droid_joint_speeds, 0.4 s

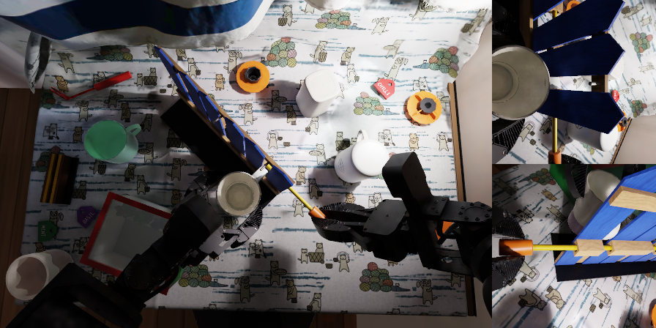R joints 40 -31 5 -141 -9 63 38, 143 -114 114, 8 62 -78, 64 -63 -43, 20. L joints 49 24 -22 -138 -14 32 -14, 186 42 136, 53 -53 -67, -70 -71 1, 80. Camera 157 24 691, 15 2 -99, 2 -100 -1

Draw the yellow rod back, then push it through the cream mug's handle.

[0.00, 0.00, 0.00, 0.00, 0.00, 0.00, 0.00, 0.85, -0.04, -0.02, -0.02, 0.00, -0.01, 0.03, -0.01, 0.62]
